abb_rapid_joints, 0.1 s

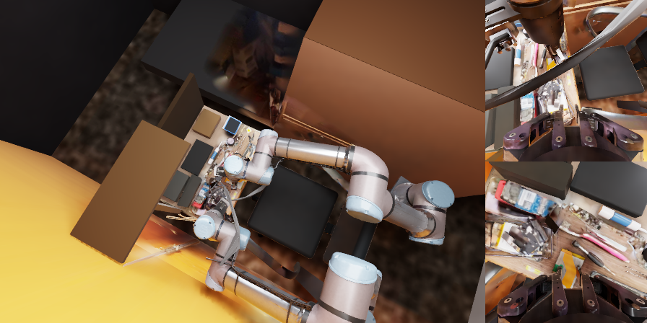R joints 113 -32 50 -108 -90 169, 721 138 18, 0 0 -100, 56 -83 0, 35. L joints -73 -120 -92 -60 75 -74, 667 301 81, 5 -25 -97, -100 -5 -4, 26. Camera 557 290 1291, 14 -19 -97, -78 -62 0
T_ROB_R: MoveAbsJ [112.6,-32.0,49.6,-108.1,-90.0,169.1], vmax, fine, tool0;
T_ROB_R: g_MoveTo 34.8;
T_ROB_L: MoveAbsJ [-72.7,-119.6,-92.3,-59.8,74.6,-74.1], vmax, fine, tool0;
T_ROB_L: g_MoveTo 26.2;

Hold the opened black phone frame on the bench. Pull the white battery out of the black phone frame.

T_ROB_R: MoveAbsJ [112.7,-31.9,49.7,-108.2,-90.0,169.2], vmax, fine, tool0;
T_ROB_R: g_MoveTo 45.7;
T_ROB_L: g_MoveTo 26.4;
